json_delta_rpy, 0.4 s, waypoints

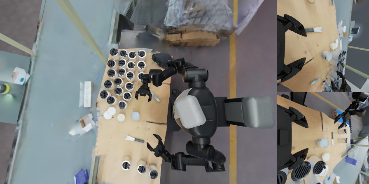R 330 -92 202, 11 67 -74, 97 -22 -6, 92. L 273 246 140, 58 -56 -59, -58 -79 19, 92. Camera 370 -29 1425, 0 -12 -99, -100 2 0

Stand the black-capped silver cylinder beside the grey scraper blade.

{"right": {"position": {"x": 4.1, "y": -151.5, "z": -9.7}, "rotation": {"roll": -5.4, "pitch": 1.1, "yaw": -18.4}}, "left": {"rotation": {"roll": -0.1, "pitch": 0.0, "yaw": 0.0}}}
